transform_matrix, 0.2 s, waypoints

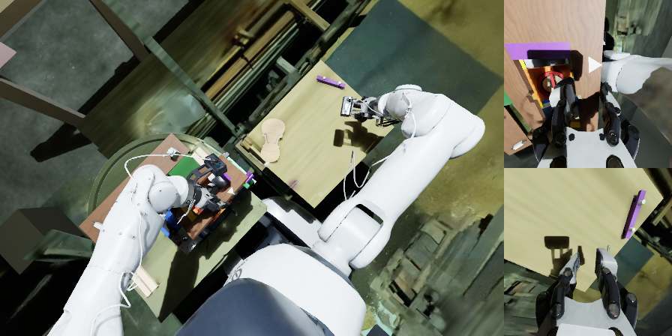R 159 -679 141, 38 6 -92, 56 -81 18, 28. L 290 -73 335, -47 -27 -84, -87 -1 49, 45. Camera 231 -151 1132, 7 -8 -99, -73 -68 0
right matrix: 0.737 0.557 0.382 0.159 0.582 -0.811 0.059 -0.679 0.343 0.179 -0.922 0.141; gripper: 0.028
left matrix: 0.141 -0.869 -0.474 0.290 -0.963 -0.009 -0.270 -0.073 0.230 0.494 -0.838 0.335; gripper: 0.045

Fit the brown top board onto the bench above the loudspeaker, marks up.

right matrix: 0.751 0.546 0.371 0.149 0.592 -0.806 -0.010 -0.706 0.294 0.227 -0.928 0.129
left matrix: 0.141 -0.869 -0.475 0.290 -0.963 -0.009 -0.270 -0.073 0.230 0.495 -0.838 0.335; gripper: 0.000
